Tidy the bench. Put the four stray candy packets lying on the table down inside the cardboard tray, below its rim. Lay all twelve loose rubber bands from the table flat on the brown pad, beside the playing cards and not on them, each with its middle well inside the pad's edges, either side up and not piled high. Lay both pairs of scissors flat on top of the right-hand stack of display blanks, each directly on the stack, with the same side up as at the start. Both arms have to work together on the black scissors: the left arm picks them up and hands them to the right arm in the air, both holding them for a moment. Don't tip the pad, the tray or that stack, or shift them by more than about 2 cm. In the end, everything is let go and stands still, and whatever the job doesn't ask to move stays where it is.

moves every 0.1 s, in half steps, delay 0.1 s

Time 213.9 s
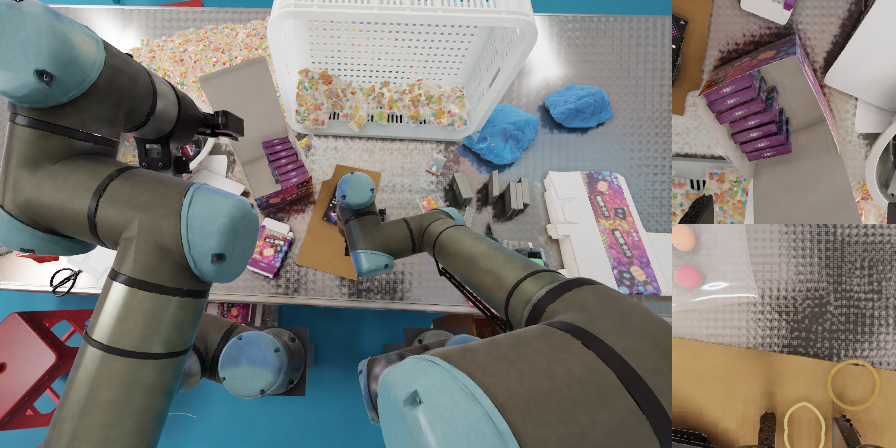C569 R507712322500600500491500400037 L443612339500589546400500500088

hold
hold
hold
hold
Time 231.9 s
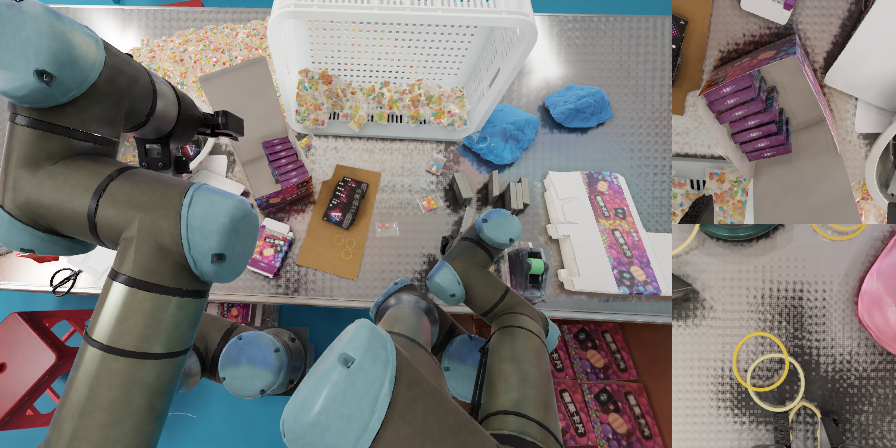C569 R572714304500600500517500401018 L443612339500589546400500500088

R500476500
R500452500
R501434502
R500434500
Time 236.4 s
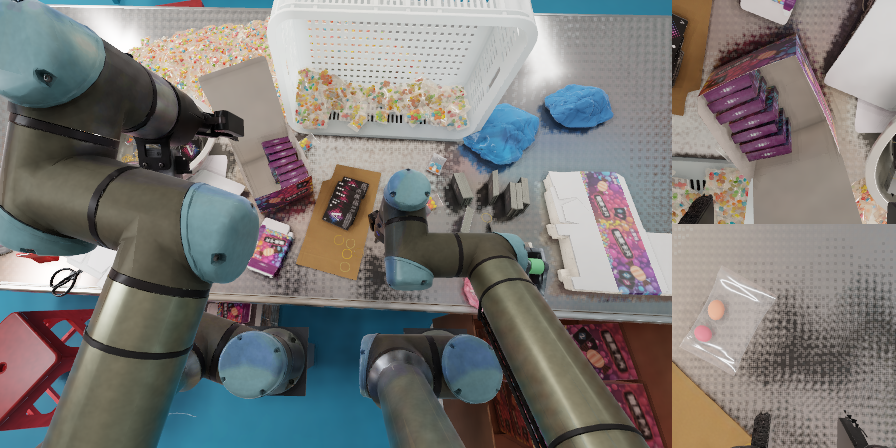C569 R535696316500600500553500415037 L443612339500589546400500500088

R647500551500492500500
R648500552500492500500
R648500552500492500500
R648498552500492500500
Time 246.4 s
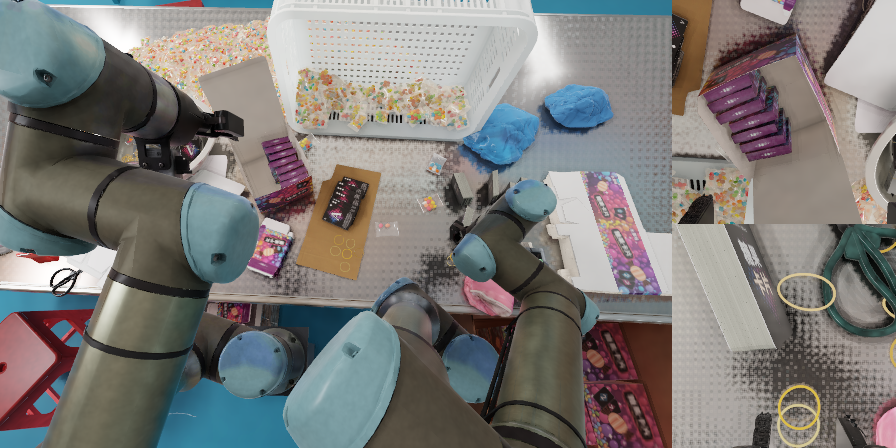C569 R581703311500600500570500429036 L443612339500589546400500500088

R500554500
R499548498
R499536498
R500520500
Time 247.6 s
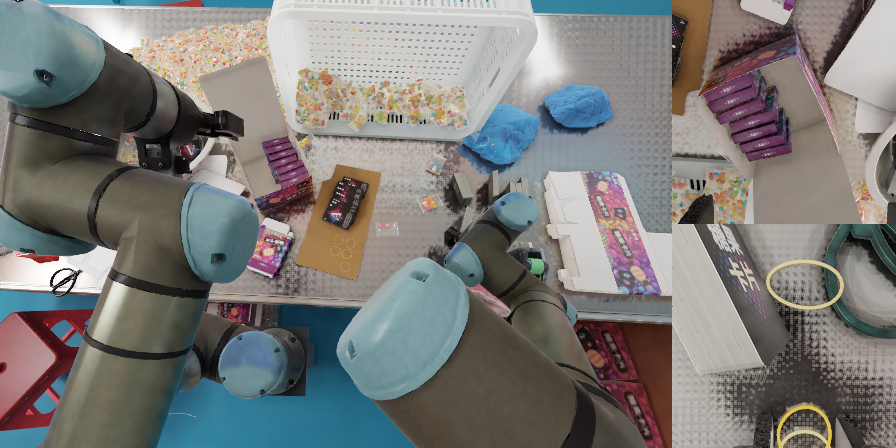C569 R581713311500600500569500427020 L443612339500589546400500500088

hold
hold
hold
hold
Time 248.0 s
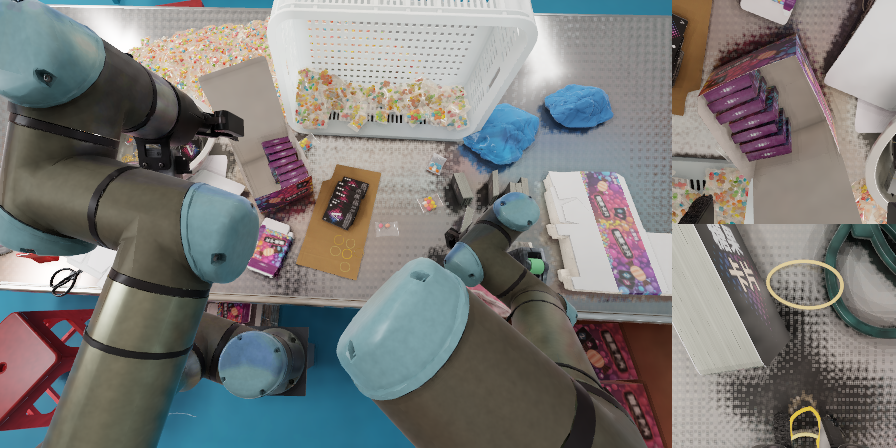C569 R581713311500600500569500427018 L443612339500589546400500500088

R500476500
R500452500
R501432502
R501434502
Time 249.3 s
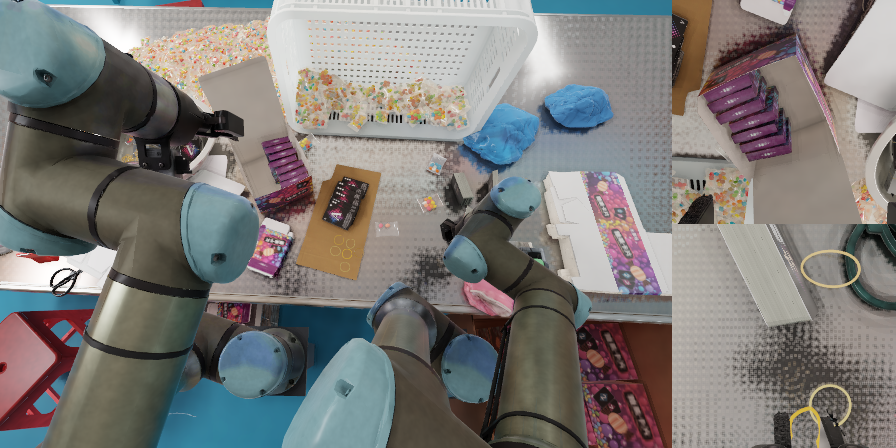C569 R568701313500600500569500427018 L443612339500589546400500500088

R345502526
R342502527
R342502527
R344502526500502500500
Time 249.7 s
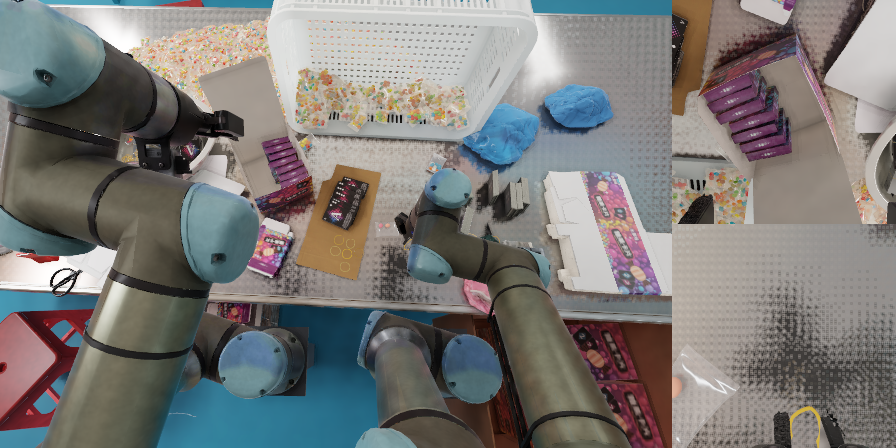C569 R536702319500600500568500426018 L443612339500589546400500500088

R344502528
R344502526
R342502527
R349502525500502500500
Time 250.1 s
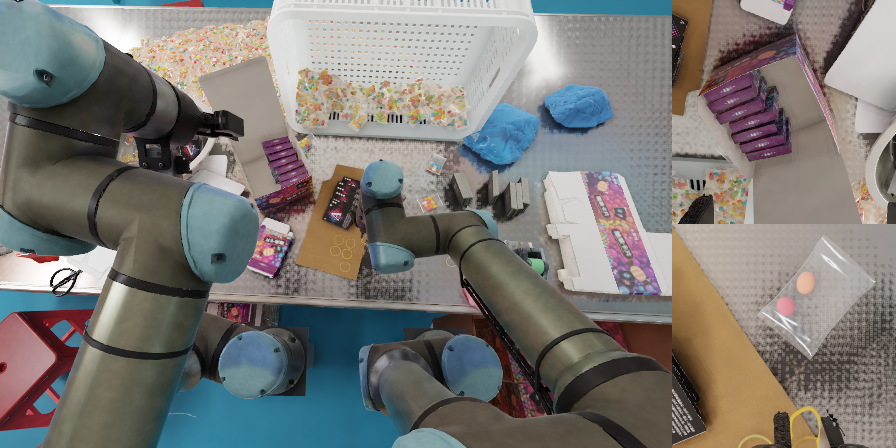C569 R511702323500600500567500426018 L443612339500589546400500500088

R358502525
R401524517
R439544512
R480556503
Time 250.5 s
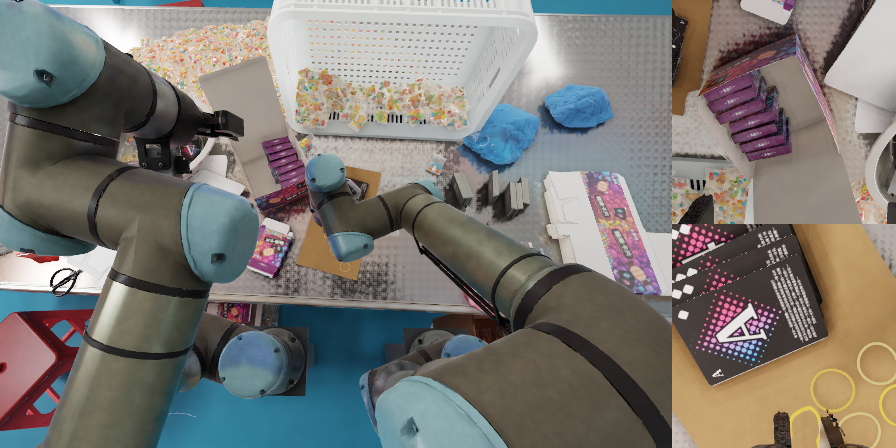C569 R491706327500600500566500425018 L443612339500589546400500500088

R492550500
R501530498499500498518
R501514498499500498519
R502502499500500500517
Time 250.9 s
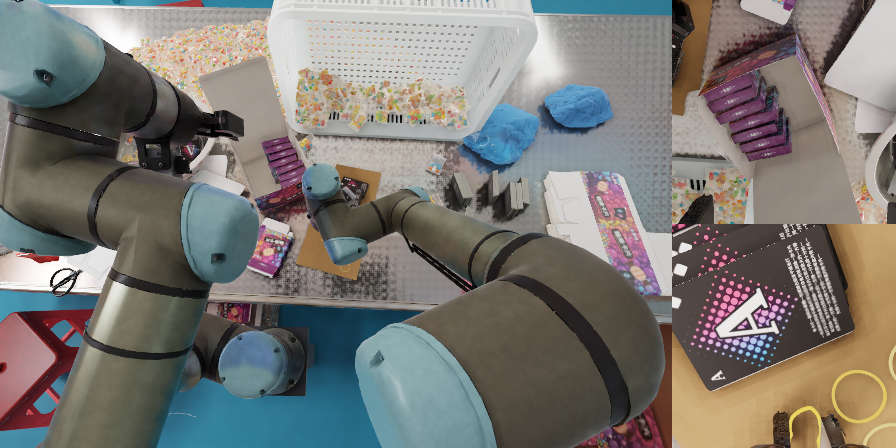C569 R490712326500600500567500425030 L443612339500589546400500500088

R500500500500500500505
hold
hold
hold
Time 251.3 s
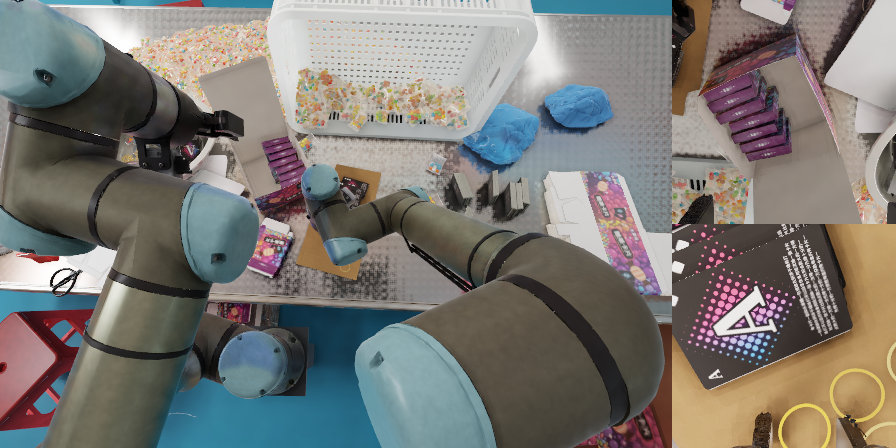C569 R490712326500600499567499425036 L443612339500589546400500500088

hold
hold
R502478501
R502458501
R538444494
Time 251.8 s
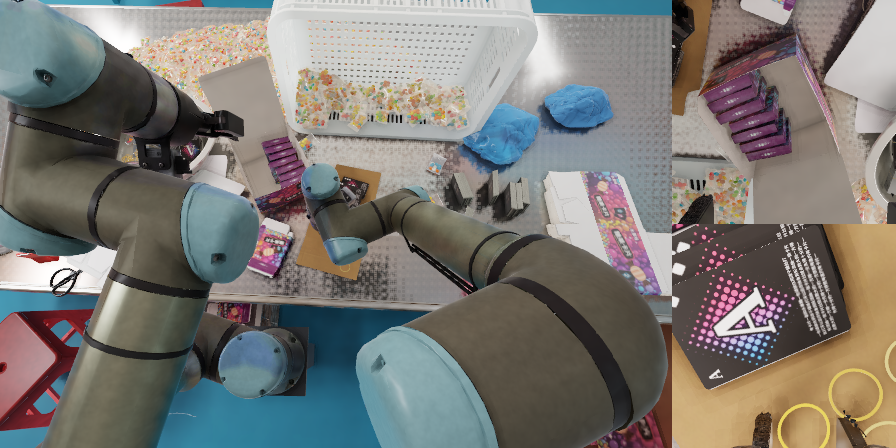C569 R491708326500600500567499425036 L443612339500589546400500500088

R571448486
R623468474500502500500
R647488468
R667502465
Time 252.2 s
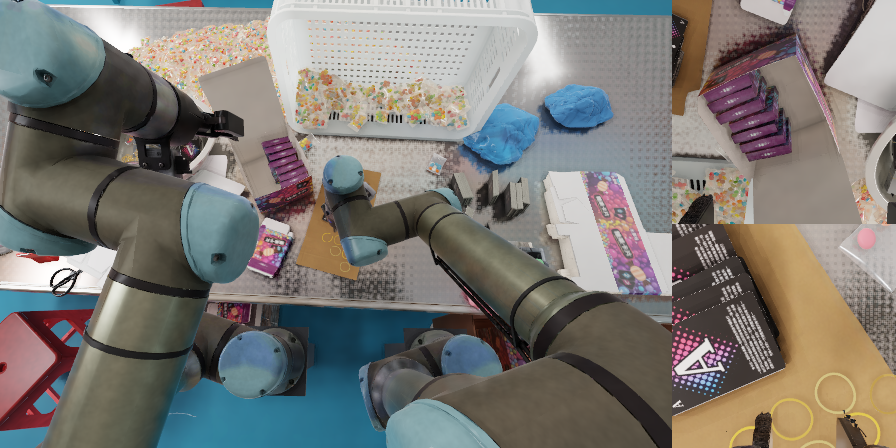C569 R509702323500600500566500425036 L443612339500589546400500500088

R663500466500502500500
R663500466
R662500464
R664500464
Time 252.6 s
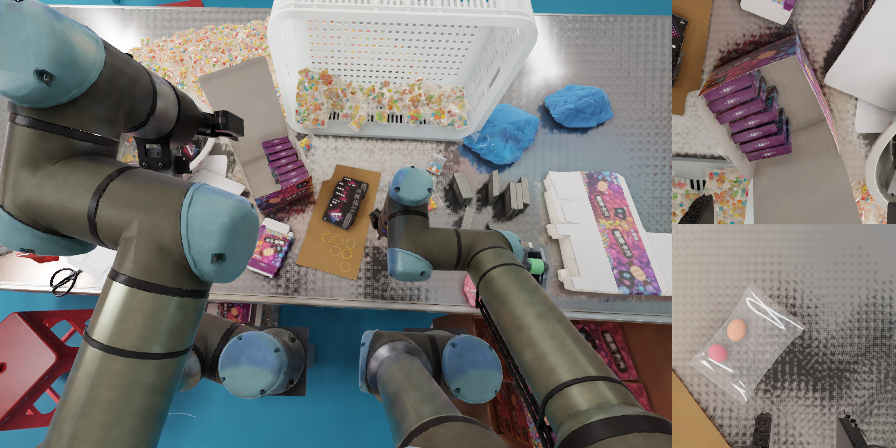C569 R539702317500600500565500424036 L443612339500589546400500500088

R664500464500502500500
R659500467
R654500466
R615500474
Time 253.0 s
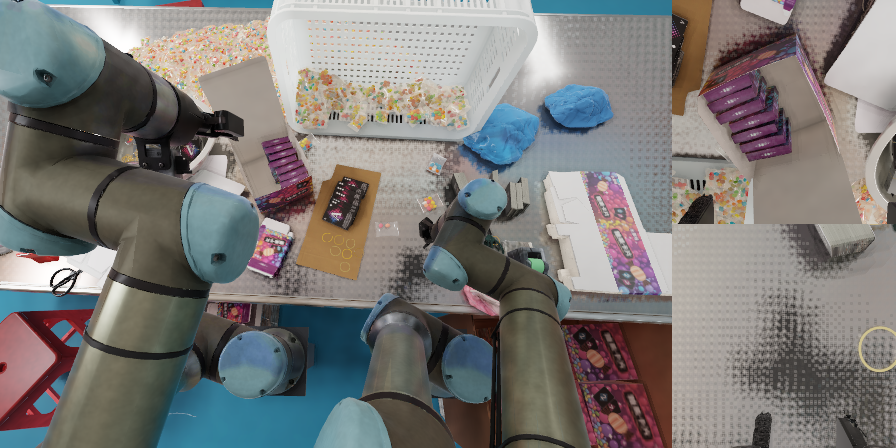C569 R569702311501600500564500424036 L443612339500589546400500500088

R580502481
R533502491
R514502496
hold
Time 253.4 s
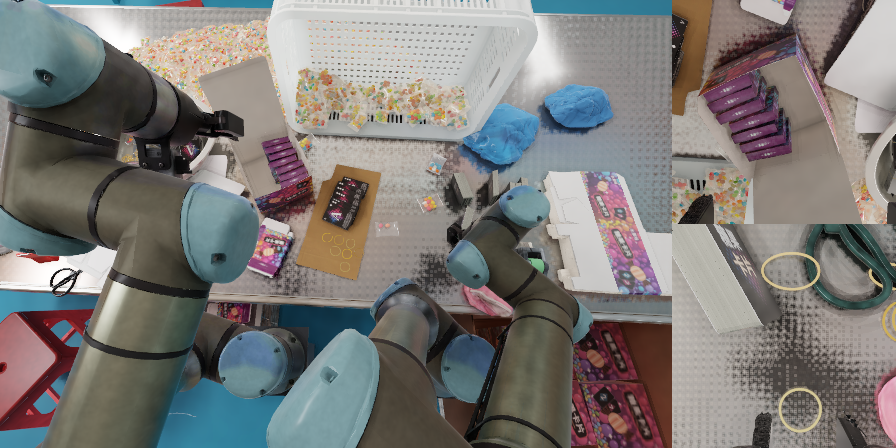C569 R579702309500600500564500424036 L443612339500589546400500500088

hold
R498514499
R497528497
R497546497
R498554499
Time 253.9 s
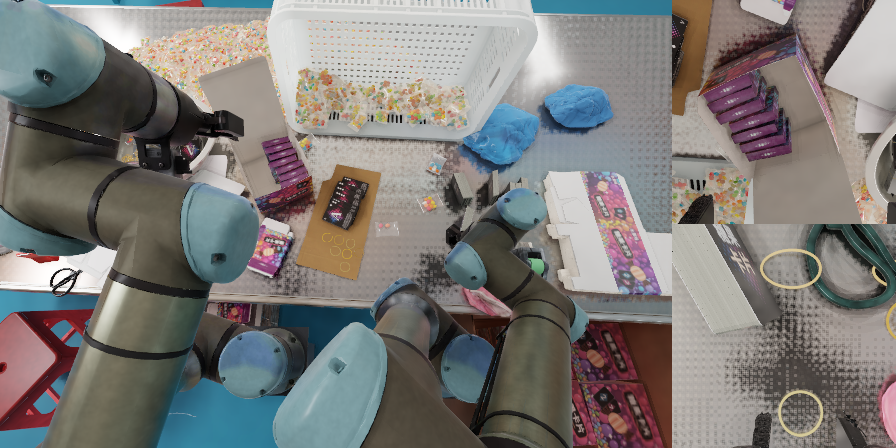C569 R579706308501600500564500424036 L443612339500589546400500500088

R498548499
R498536499
R499520498
R499516498
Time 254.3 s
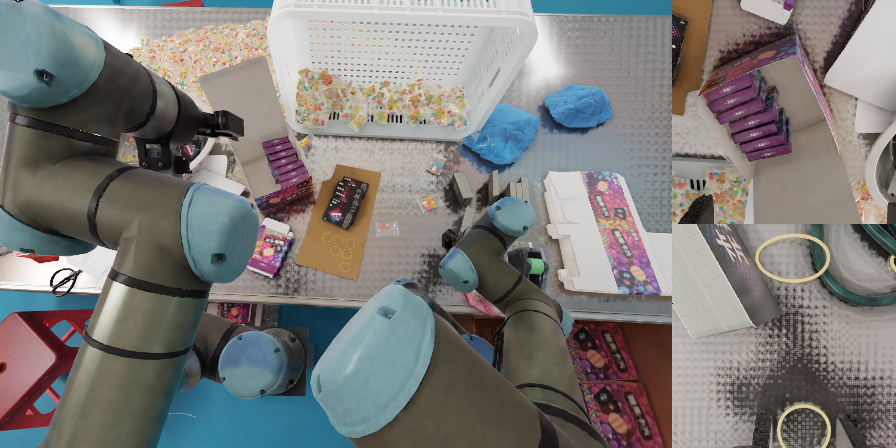C569 R579713308500600500564500424036 L443612339500589546400500500088

R499508498
R498504499
hold
hold
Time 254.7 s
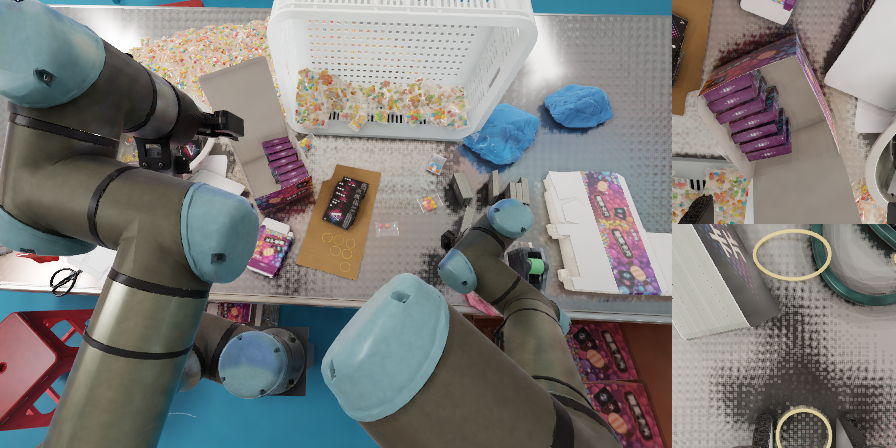C569 R579714308500600500564500424036 L443612339500589546400500500088

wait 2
R498500501501502502482
R500500500501502502482
R500500500500502500483
hold
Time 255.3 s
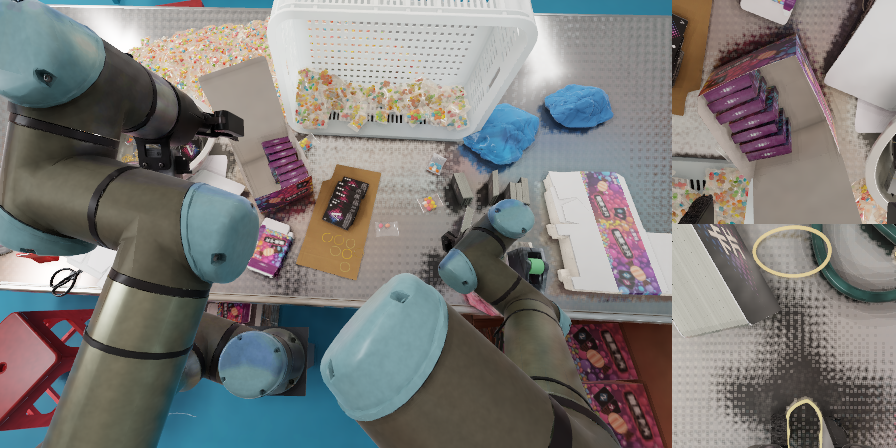C569 R579714308500600500564500423018 L443612339500589546400500500088

hold
hold
hold
hold
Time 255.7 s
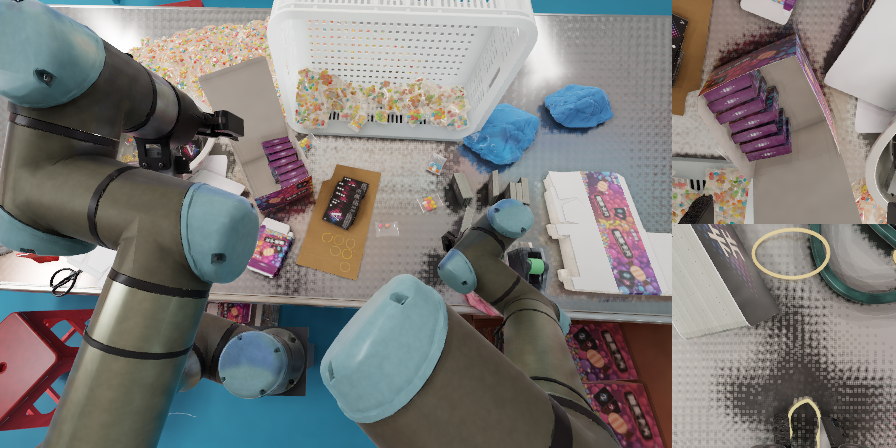C569 R579714308500600500564500423018 L443612339500589546400500500088

R500476500
R500452500
R503432503
R501434502
R501458502
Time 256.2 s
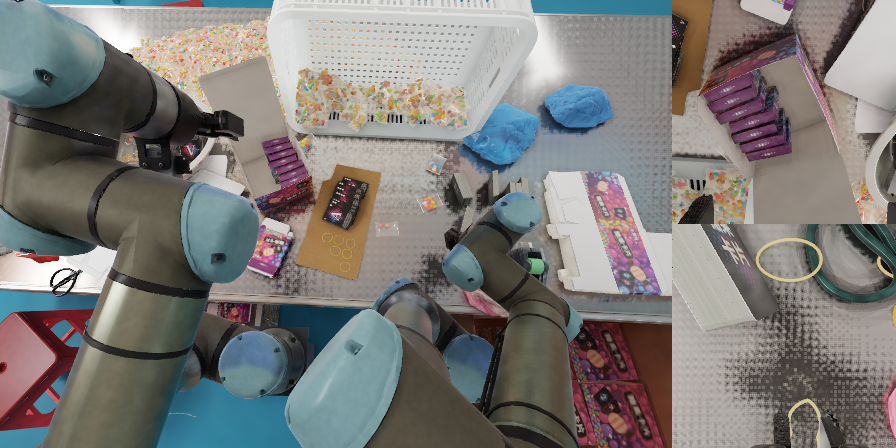C569 R579703308500600500564500423018 L443612339500589546400500500088

R501480502
hold
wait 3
R484500500
R467500500
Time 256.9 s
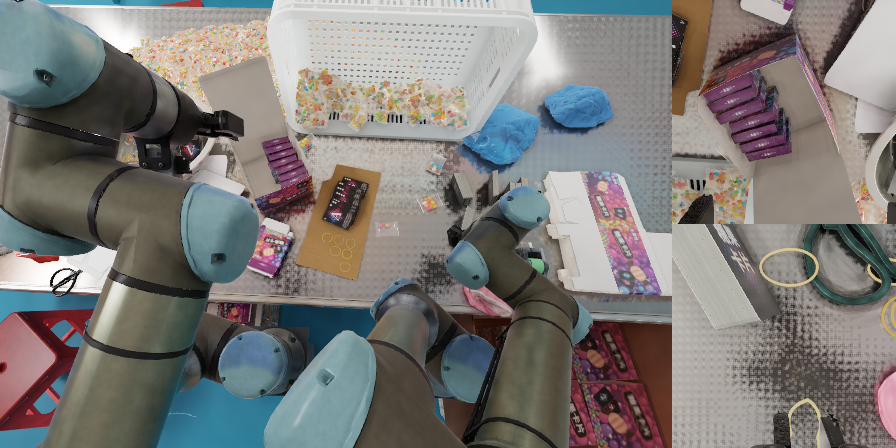C569 R578702308500600500564500423018 L443612339500589546400500500088

R423500497500498500500
R390500498
R358502496500496500500
R353502497
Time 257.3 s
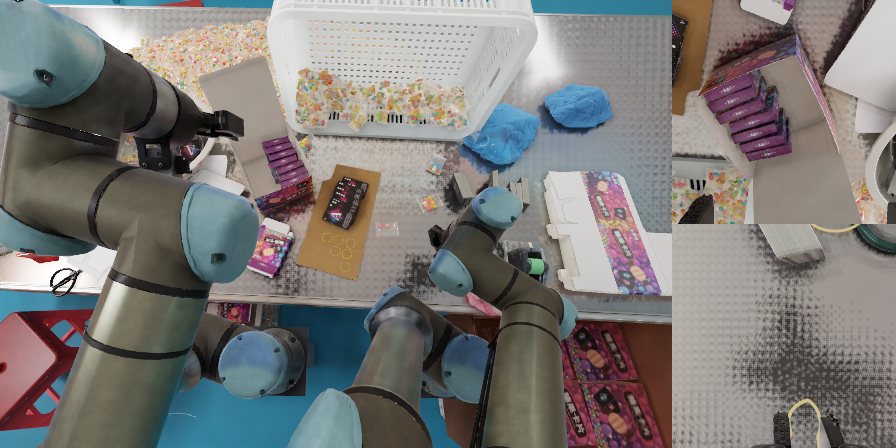C569 R557702308500600500565500424018 L443612339500589546400500500088

R350502496500496500500
R351500498
R351500498500496500500
R349502498
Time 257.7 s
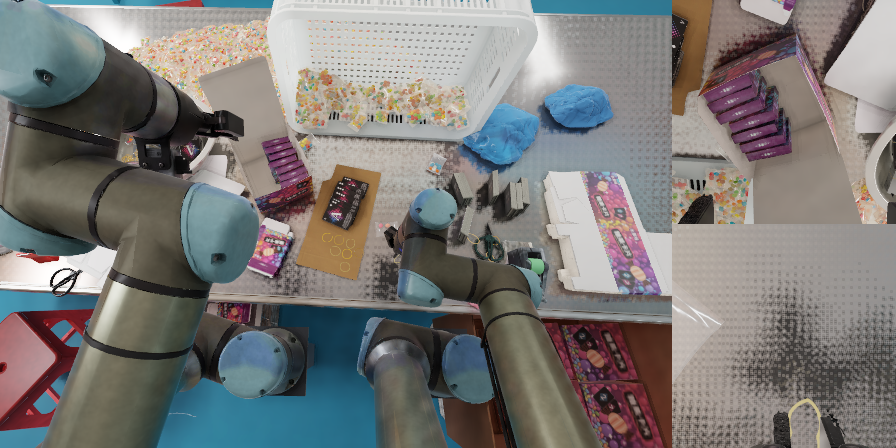C569 R529702307500600500566500425018 L443612339500589546400500500088

R351502498500496500500
R351502498
R361500499500496500500
R373502498
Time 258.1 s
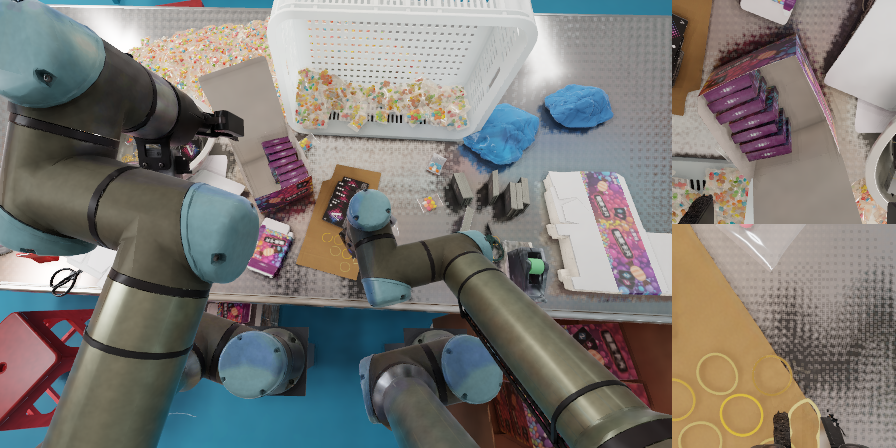C569 R506702307500600500568500426018 L443612339500589546400500500088

R417524499
R452548498
R485556500
R494548500
